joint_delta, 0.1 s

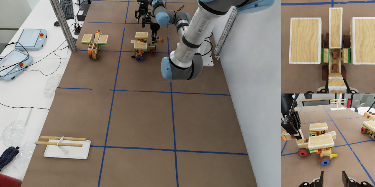R joints 39 -77 84 -2 119 11, 437 -217 130, 15 76 -63, 98 -21 -2, 45. L joints -20 -139 -97 -80 -100 -75, 336 -3 118, 6 -1 -100, -3 -100 1, 32. Camera 385 1124 1007, 2 -57 -82, -100 -4 0

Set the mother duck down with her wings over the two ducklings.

R500500500500500500501 L500501500500499500473
